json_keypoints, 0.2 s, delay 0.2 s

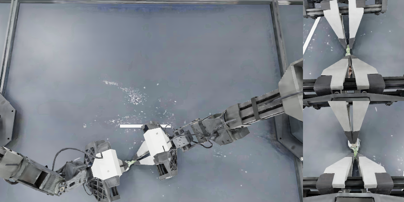R -94 19 14, -31 79 -53, 94 34 -5, 5. L -113 61 27, 21 -66 -72, -95 -31 1, 0. Camera -161 -6 795, 29 -1 -96, 0 -100 1
{"right": {"points": [-56.5, -75.2, 77.6, -105.8, 15.2, 14.7, -82.0, 23.7, 13.4]}, "left": {"points": [-137.5, 140.7, 113.4, -122.1, 57.9, 27.3, -103.0, 64.1, 27.2]}}

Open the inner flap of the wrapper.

{"right": {"points": [-57.0, -75.6, 77.6, -103.9, 15.6, 14.6, -85.1, 22.5, 13.7]}, "left": {"points": [-138.0, 140.5, 111.9, -132.2, 54.3, 26.1, -93.2, 67.0, 25.8]}}
